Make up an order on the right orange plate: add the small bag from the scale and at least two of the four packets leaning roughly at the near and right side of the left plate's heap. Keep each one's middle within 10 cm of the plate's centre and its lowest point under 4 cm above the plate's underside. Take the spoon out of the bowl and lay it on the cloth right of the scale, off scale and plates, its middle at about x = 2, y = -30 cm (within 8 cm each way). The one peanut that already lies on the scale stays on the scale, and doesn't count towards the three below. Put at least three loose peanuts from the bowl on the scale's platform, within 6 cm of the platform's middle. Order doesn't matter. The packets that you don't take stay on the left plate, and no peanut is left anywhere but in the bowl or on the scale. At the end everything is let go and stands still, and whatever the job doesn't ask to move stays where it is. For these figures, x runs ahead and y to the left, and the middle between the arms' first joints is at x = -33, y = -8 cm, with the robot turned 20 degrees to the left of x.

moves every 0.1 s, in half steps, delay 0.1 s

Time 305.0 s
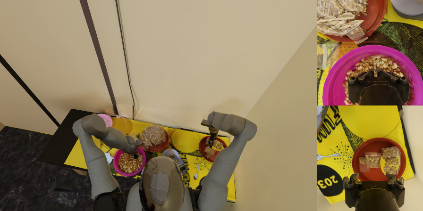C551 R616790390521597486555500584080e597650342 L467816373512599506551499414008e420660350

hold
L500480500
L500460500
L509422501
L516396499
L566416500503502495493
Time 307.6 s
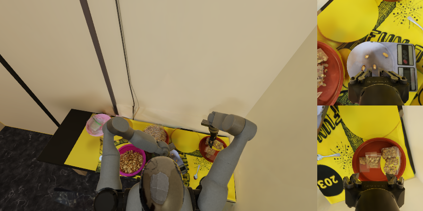C551 R616790390521597486555500584080e597650342 L533816371528595513546499411018e443684364

hold
hold
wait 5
L499482502
L499464502
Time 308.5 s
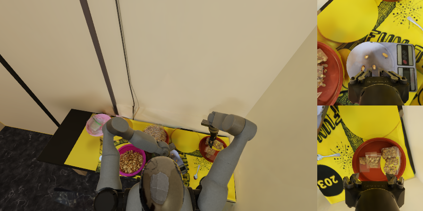C551 R616790390521597486555500584080e597650342 L533815371527595513546499411018e442684364

L490430500501500498512
L477406498500500500512
L451404500500502500540
L435416498498502499538
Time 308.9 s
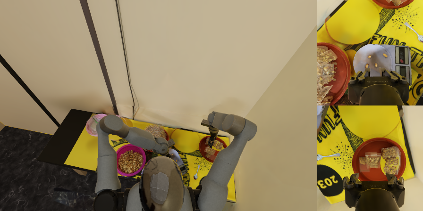C551 R616790390521597486555500584080e597650342 L529801372527595513547499412033e436675361

L439442496498500499540
L462462495500500500523e481436465
L481484492499502502512e508452479
L491494499
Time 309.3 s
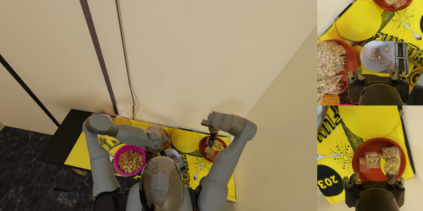C551 R616790390521597486555500584080e597650342 L520790372528595513547498412077e426664354

L495502497
L498502496
hold
hold
hold
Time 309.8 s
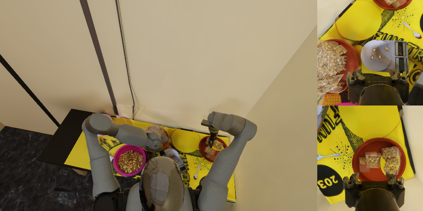C551 R616790390521597486555500584080e597650342 L519789372528595513546498411079e427662353

hold
hold
hold
hold
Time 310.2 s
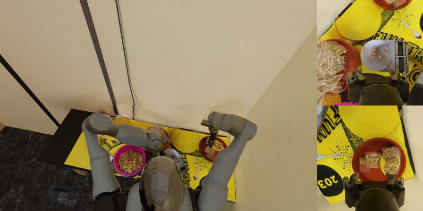C551 R616790390521597486555500584080e597650342 L519789372528595512546498411079e427662353

hold
hold
hold
hold
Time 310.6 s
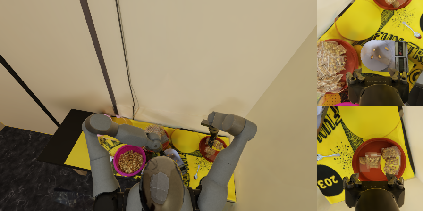C551 R616790390521597486555500584080e597650342 L519789372528595512546498411079e427662353

hold
hold
hold
hold
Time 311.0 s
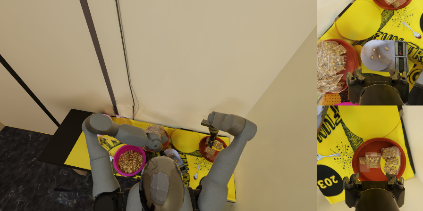C551 R616790390521597486555500584080e597650342 L519789372528595512546498411079e427662353

done
